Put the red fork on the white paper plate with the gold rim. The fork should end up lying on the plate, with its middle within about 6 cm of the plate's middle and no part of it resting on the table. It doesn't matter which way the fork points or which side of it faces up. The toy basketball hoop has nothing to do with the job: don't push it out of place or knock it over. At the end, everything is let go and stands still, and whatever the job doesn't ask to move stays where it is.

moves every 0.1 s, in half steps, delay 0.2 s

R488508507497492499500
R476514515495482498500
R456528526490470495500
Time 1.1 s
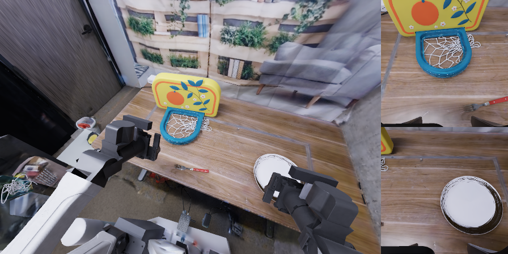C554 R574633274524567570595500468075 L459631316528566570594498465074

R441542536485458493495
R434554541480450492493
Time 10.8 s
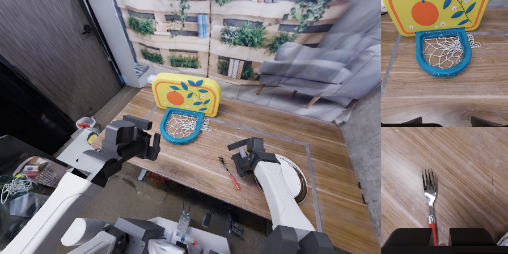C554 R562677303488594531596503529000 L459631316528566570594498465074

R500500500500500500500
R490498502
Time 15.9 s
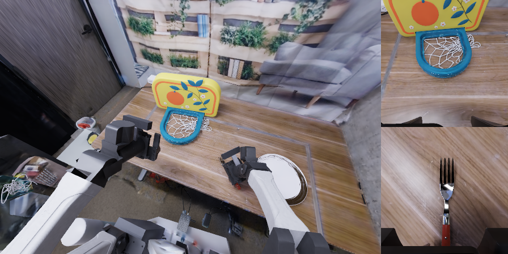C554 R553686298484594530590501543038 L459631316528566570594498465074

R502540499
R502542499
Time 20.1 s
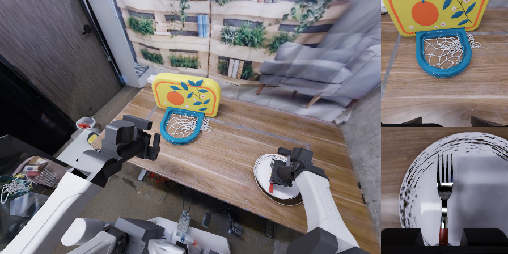C554 R600679294512595529590502456012 L459631316528566570594498465074

R541498502503520497490
R537496503503516497490
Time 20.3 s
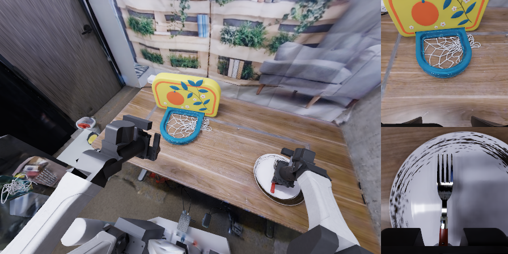C554 R602680293513595528588502452012 L459631316528566570594498465074

R536496506502512495490
R537500508502512495490
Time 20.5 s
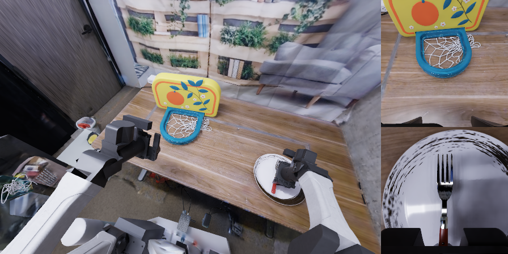C554 R603680293513595528587502450012 L459631316528566570594498465074

R537500508502510495490
R532496507502510495490
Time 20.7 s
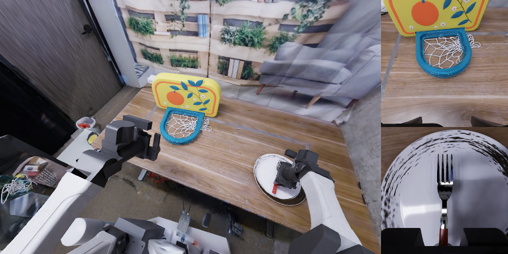C554 R604681293514595527586502450012 L459631316528566570594498465074

R529492509502508495490
R525488510504508494490
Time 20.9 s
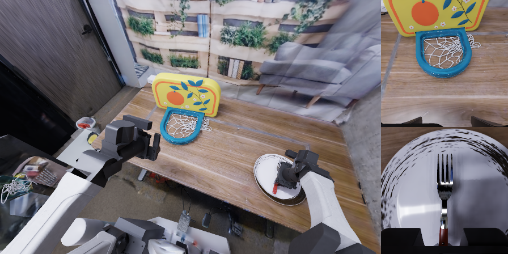C554 R605682293514595527586502449012 L459631316528566570594498465074

R525488510504508494490
R522490509502508495490
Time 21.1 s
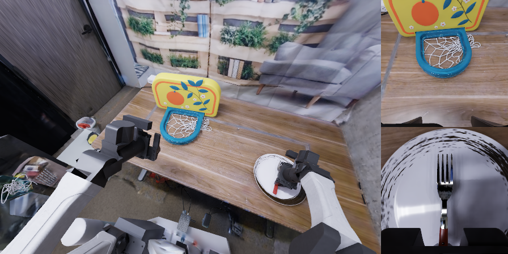C554 R605682293514595527586502449012 L459631316528566570594498465074

R522490507503508497490
R519492506501506497490
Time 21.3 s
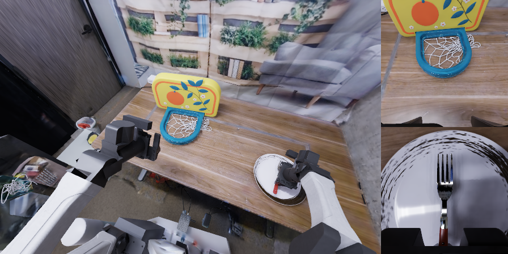C554 R606682293515595528586502448012 L459631316528566570594498465074

R511496500
R504500499
